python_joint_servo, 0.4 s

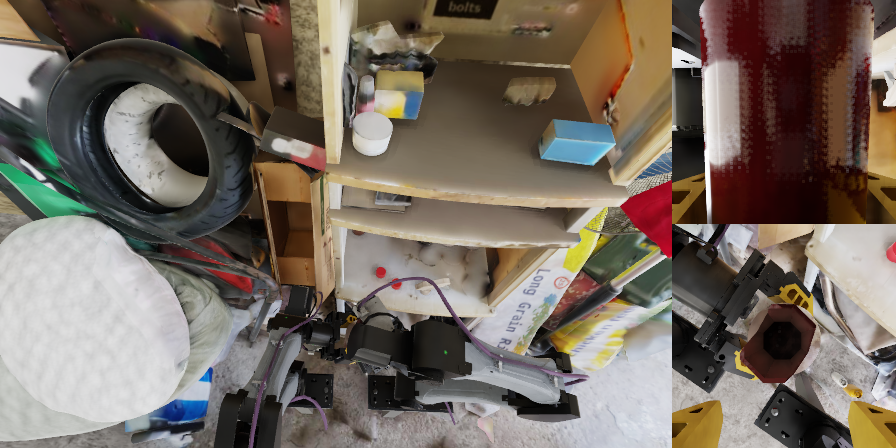R joints 82 44 65 -90 20 46, 73 -41 731, 38 28 -88, 54 -84 -3, 60. L joints -7 53 16 -39 66 -105, 106 -17 595, -2 -92 -40, 100 -3 0, 59. Camera -120 21 1482, 54 3 -84, 3 -100 -1
right.servo_j([1.428, 0.767, 1.129, -1.573, 0.342, 0.795])
right.gripper.move(0.060)
left.servo_j([-0.128, 0.928, 0.277, -0.675, 1.152, -1.838])
left.gripper.move(0.059)

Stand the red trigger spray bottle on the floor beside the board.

right.servo_j([1.227, 0.800, 1.092, -1.384, 0.237, 0.517])
right.gripper.move(0.059)
left.gripper.move(0.019)
